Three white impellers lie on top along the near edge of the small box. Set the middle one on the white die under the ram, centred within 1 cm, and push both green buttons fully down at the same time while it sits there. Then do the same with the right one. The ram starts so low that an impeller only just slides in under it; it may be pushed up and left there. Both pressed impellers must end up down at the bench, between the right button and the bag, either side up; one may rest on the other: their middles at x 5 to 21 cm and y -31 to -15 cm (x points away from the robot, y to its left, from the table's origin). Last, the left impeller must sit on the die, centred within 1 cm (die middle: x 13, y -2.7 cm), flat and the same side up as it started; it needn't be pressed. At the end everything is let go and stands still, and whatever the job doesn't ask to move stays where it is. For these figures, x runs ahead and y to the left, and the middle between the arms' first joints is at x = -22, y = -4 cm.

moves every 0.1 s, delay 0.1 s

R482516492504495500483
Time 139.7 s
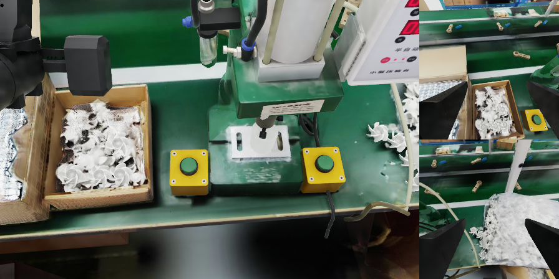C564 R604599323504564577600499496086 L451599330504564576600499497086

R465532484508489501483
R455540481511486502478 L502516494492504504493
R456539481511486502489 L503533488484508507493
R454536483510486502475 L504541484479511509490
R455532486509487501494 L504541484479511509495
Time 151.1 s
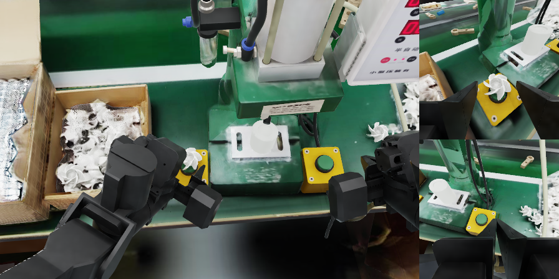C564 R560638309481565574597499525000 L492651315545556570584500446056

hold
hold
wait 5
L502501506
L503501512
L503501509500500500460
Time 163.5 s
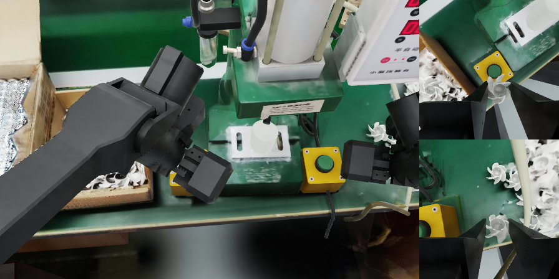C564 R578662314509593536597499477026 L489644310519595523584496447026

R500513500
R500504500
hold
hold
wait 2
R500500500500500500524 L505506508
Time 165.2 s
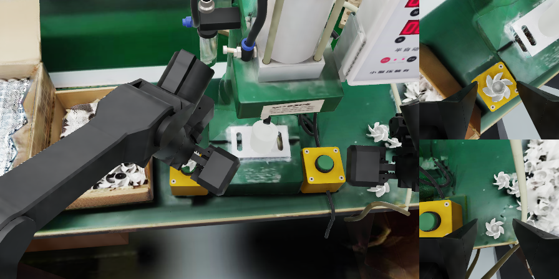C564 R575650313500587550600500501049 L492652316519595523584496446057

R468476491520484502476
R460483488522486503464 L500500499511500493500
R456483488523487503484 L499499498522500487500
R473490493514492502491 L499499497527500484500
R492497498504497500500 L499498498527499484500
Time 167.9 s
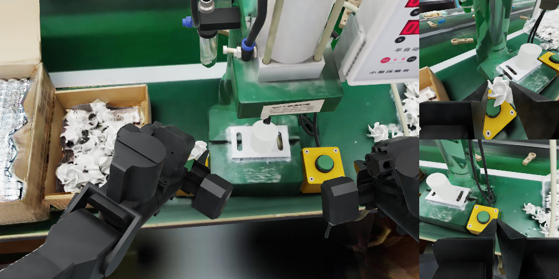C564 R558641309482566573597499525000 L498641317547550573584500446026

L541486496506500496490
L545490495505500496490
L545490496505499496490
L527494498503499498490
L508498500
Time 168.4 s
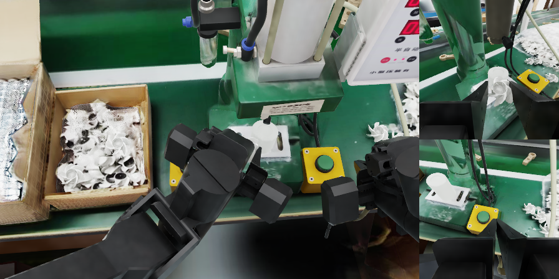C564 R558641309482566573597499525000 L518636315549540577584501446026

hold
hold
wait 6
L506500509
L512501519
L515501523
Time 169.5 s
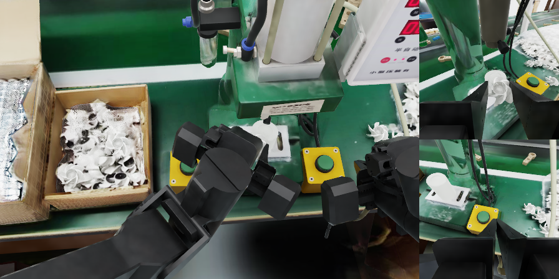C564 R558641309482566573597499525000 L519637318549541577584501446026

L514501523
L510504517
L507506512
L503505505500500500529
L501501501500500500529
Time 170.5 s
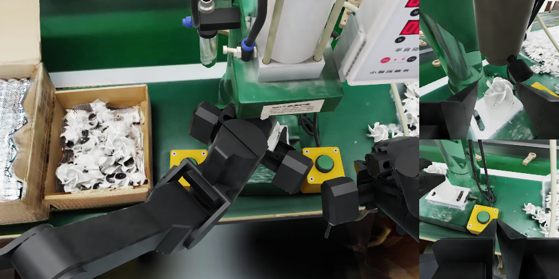C564 R558641309482566573597499525000 L525639327549540577584501446054

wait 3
L493498487
L484495475
L476498474497500502492
L470502480494498504492
L460511490487497508480
L454516497482496510479
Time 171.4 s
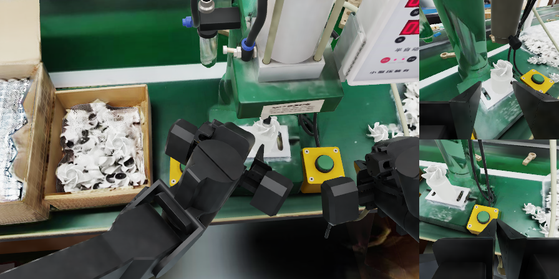C564 R558641309482566573597499525000 L514638317546547576585501447040

R486507513496498499500 L451519500480495511473
R473514526493496498500 L452519500481495512491
R476521523494496499500 L467523500487497508485
R487527513496497499500 L482527500493499504500
R496522504 L495522499
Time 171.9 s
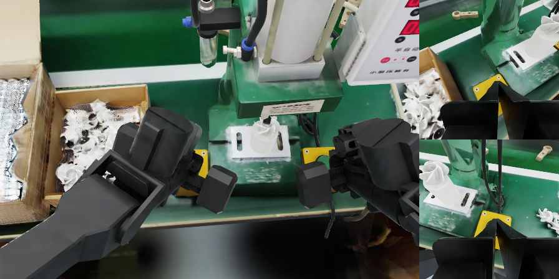C564 R550648316480571568596499529000 L493648316532573561589500454000

R499514501 L498514500
R500509500 L500508500
R500508500 L500507500
R500506499 L500505500
R500505500 L499505500
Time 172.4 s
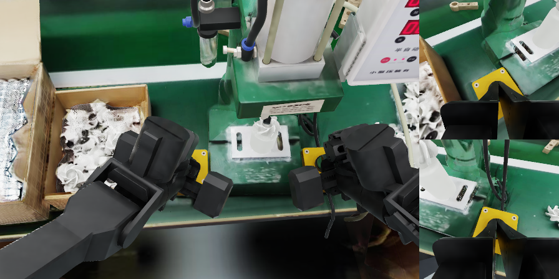C564 R550654317480572567595499530000 L492654316531574560589500454000

R500505500 L500504500
R501505499 L500506500
R501504499 L500505499
R501503499 L499504499
R500503499 L498504498
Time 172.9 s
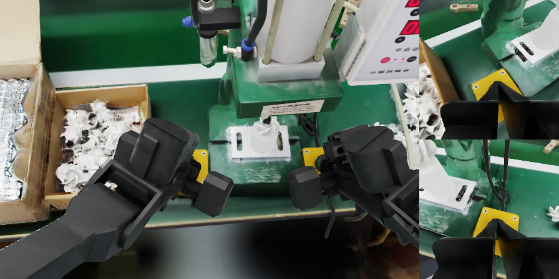C564 R549654317479571567595499530000 L493654317532572561589500454000

R501503499 L498504498
R501504498 L499504498
R501503499 L499504498
R501504499 L499504498
R501504499 L499504498
R501504498 L499504498
R501503498 L499504498
R501504499 L499504498
R501504499 L499504498
R501503498 L499504499
R496487494506497502515 L493486499498499501514
R492471490513493505515 L488468499498499501509
R484466491515491506527 L477469499493494503514
R480469495515491506511 L469479499488490505500
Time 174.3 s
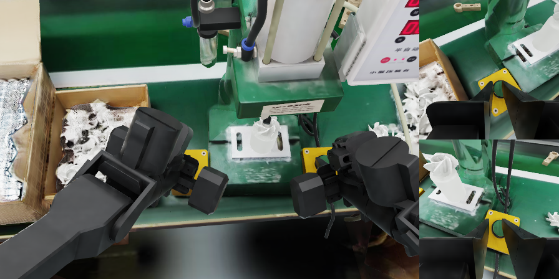C564 R547648315472563573593499536019 L489648316530576558589500455012

R473478500513491505521 L459493498482484507513
R467483504511491505511 L452502497478481509506
R463486506511491506519 L450506497476479510512
R462488506510490506510 L450505496476479510507
R477494503506494503507 L450505496477479509512
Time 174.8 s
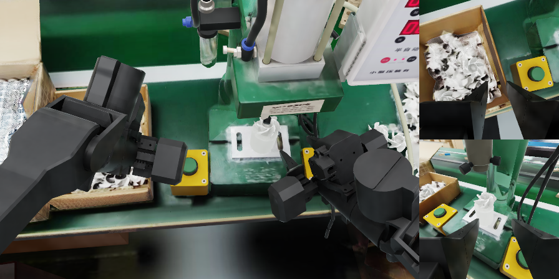C564 R532638315455543578587499550051 L468645314504594534599502483029

R492498501502498501500 L450505496477479509507
L450504496477479509513
L451504497477480509507
L471502498486488506500
L491501500496496502500
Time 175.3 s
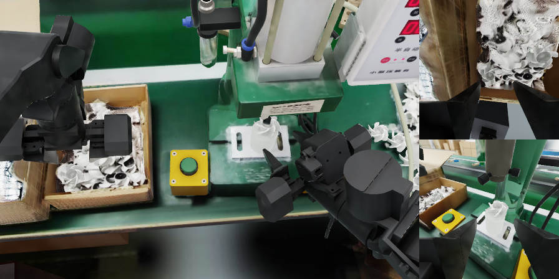C564 R528637316451539578584499554054 L444647312484599493598517515047

hold
hold
hold
hold
R496501509 L499508498
R491502516 L497517497
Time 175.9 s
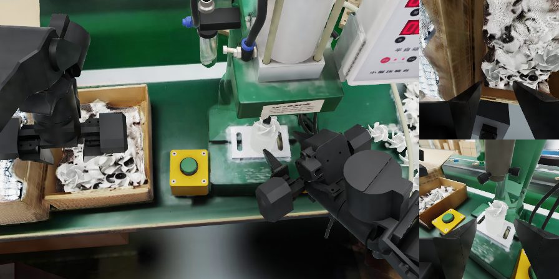C564 R528637316451539578585499553054 L443648312484598491597518516046

R490501519 L497521497
R490501518 L497519497
R491500515 L498515498
R492500513 L498513499
R495499507500500500463 L498511500
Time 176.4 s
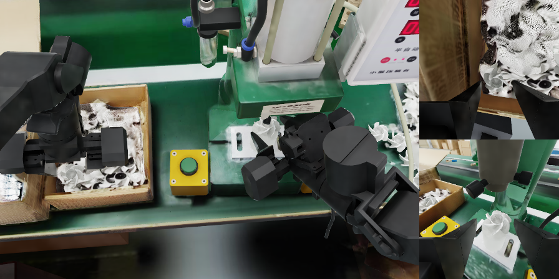C564 R523638325451539578585500553054 L442657310484598492597517516046

R498500503500500500463 L498510500
R500500500501500500476 L499506500499500500470
R500499500500500500490 L500502500499500500470
R500500500500500500491 L500500501500500500484
R499499500500500500491 L500500500500500500489
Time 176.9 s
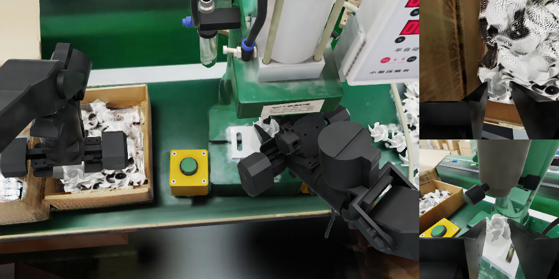C564 R522639326451539578585500553026 L441659310484598491597518516027

L500500500500500500489
L500500500500500500489
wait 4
R503496495 L503485501
R506492490 L505470501
R516493478 L510464502501502500490
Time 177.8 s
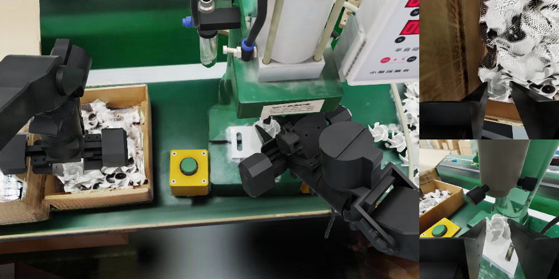C564 R523637324451539578585499553026 L442654311484598491597518516027

R523496468 L514466501502504499490
R535503472497507499490 L528477501506512498490
R544508481495512497490 L539488499508518497490
R553512488493516497490 L550496499511525496490
R555514491492517497490 L555498498512527495490
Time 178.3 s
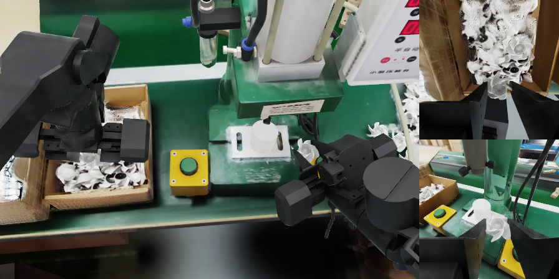C564 R541638312463545581591499542026 L457644311487599505599513495027

R552518502487517496490 L557498497513528495490
R548523513482517495490 L557498498513528495490
R543527522478517496490 L557499498512528495490
R539532525476516496490 L557499497512528495490
R529535520478517498490 L534499498508517497490
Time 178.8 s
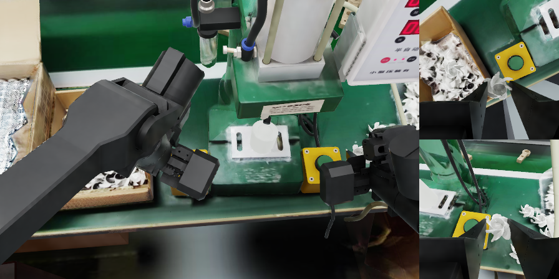C564 R565650319491571569599499513026 L486644311504596529586511451027

R521537514480518499490 L511499499503506499490
R511532507488512500490
R505526503494506500490
R501514500
R500504500
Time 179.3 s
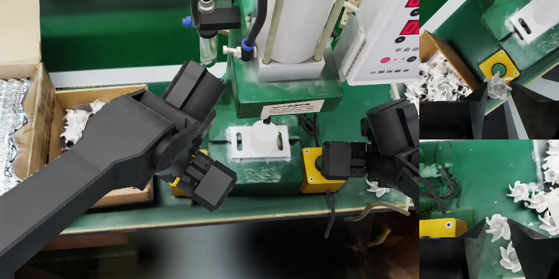C564 R571665322504584554600499496026 L488644310507595531583512446027

hold
hold
R500500500501500500525 L505508507
R500500500501500500525 L508516514
R500500500500500500518 L507519512
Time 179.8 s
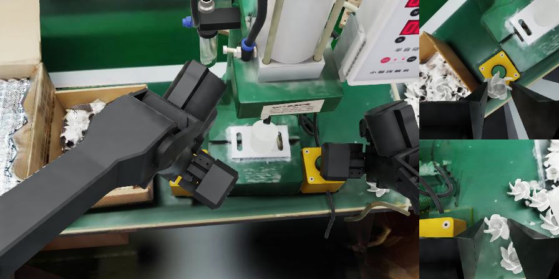C564 R571665323504584555600499495042 L490646312507595531583512446027

L504516508
L502514503
L501514500
R500500500 L500500500500500500490
R500500500 L500500500
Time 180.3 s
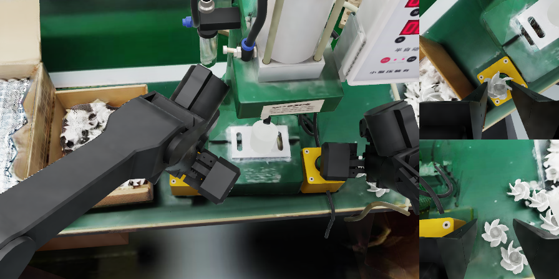C564 R571664323504584555600499495051 L490652315506595531584511447027

hold
hold
hold
hold
R497487498505495500500 L500503498497500497490
R493473497509491500500 L502504498494500494490
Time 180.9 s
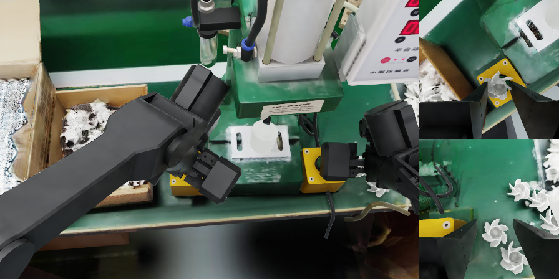C564 R571664322503583555600499496051 L491652315508595532584511447027

R493466493511489500500 L502503498495500496529
R493467489511490500500 L501500500499500499529
R496471480508495500500 L500500500500500500521
R499475474506499500500
R502487482 L500499500510500492500
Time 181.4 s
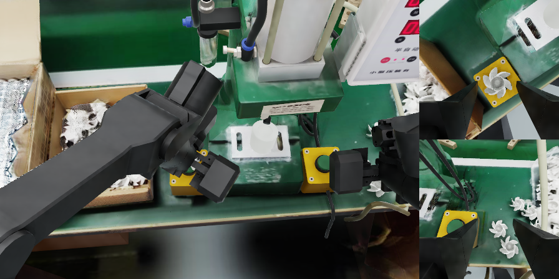C564 R567648317494573568599499510051 L491653315512596527585504447056

R501497494 L501499500520501485500
L501499500525501481500
L501497500526501481500
L500497499526500481500
L500498499525500480500
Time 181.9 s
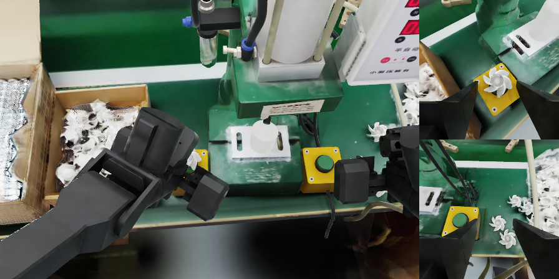C564 R568646313494572570600499509051 L491653314534574557585502447056

L500499499515501488500
L500499499505500496500
hold
hold
hold
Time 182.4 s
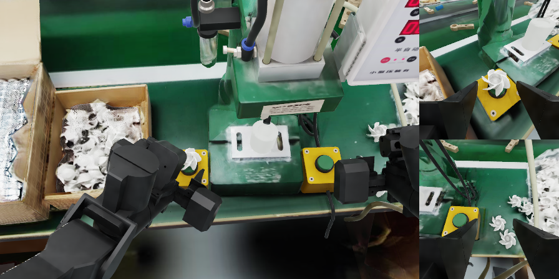C564 R568646313494572570600499509051 L491652314544558569585500447056

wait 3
L502500507
L504499513500501499500
L502499510501501500460
L501500504500501500460
L500500500500500500475
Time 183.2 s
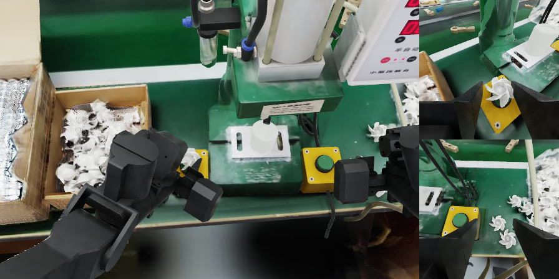C564 R568646313494572570600499509051 L492652318545557569584499446034

L500500500500500500490
L500501500500500500491
L500501500500500500491
L503483499503500498490
L506467498505500497490
L516464498506500496490
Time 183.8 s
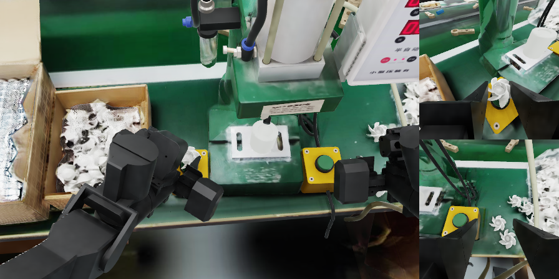C564 R568646313494572570600499509051 L493646317546554571584499446026

L524471498506500496490
L535480496506500496490
L543486496506500496490
L547490496505500496490
L546490496505500496490
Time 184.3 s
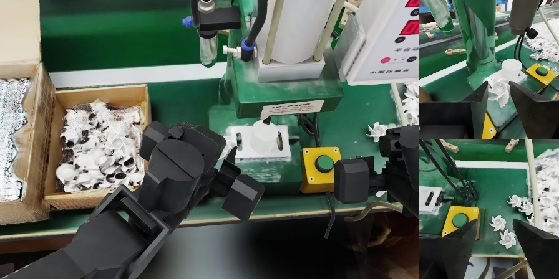C564 R568646313494572570600499509051 L511637316549543576584500445026

L527494498503499498490
L509498499
hold
hold
hold
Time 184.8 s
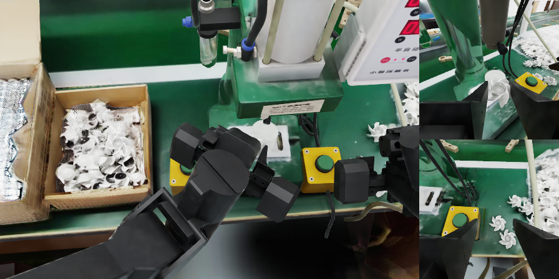C564 R568646313494572570600499509051 L518636316549541577584501446026

L506501511
L512503520
L514502524
L514501523
L511504517
L508506512501500500490
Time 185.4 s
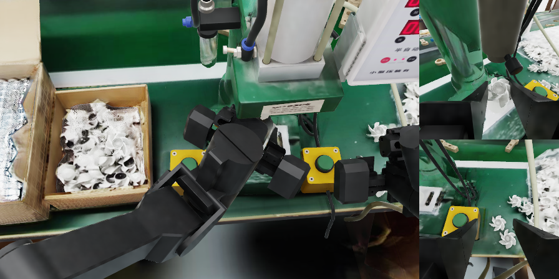C564 R568646313494572570600499509051 L523637325549541577585500447026

L504504505501501500529
L501501502501500500529
L500502500500500500520
hold
hold
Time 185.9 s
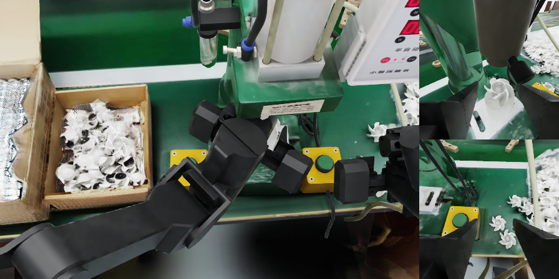C564 R568646313494572570600499509051 L525639327549540578584501446055

hold
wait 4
L491497487
L482496473
L478496467
L479495467
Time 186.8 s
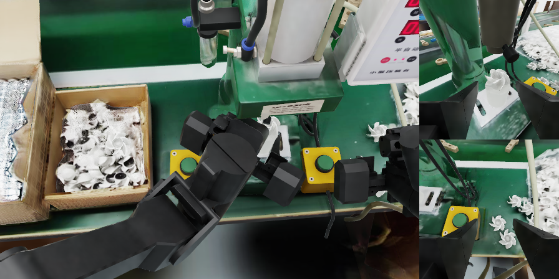C564 R568646313494572570600499509051 L520638320549540577584501446055

L487496481
L496499494
hold
hold
hold
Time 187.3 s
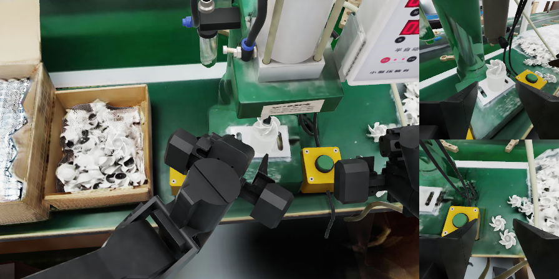C564 R568646313494572570600499509051 L516636314549540578584501446055

hold
hold
hold
hold
hold
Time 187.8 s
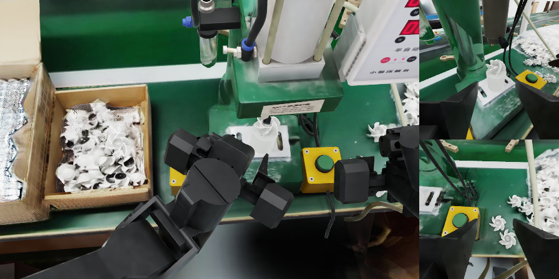C564 R568646313494572570600499509051 L516636314549540578584501446055

hold
hold
hold
hold
hold
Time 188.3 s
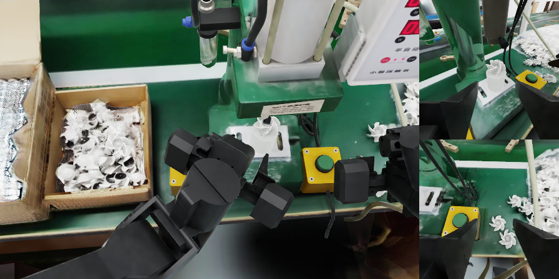C564 R568646313494572570600499509051 L516636314549540578584501446055

done
